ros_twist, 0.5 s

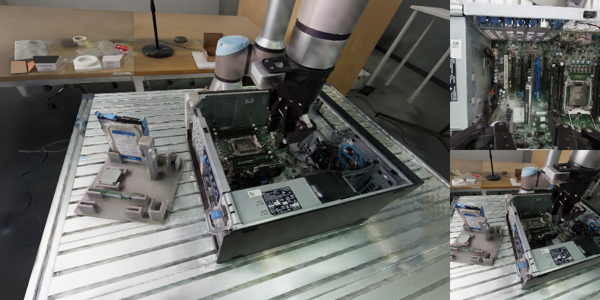R 484 -56 210, -6 3 -100, -100 1 6, 46. Camera 754 -291 493, -64 28 -72, 29 95 11

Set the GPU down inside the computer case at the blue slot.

twist: {linear: {x: 0.001, y: -0.001, z: 0.001}, angular: {x: 0.00, y: 0.00, z: 0.00}}
gripper: {position: 0.045}
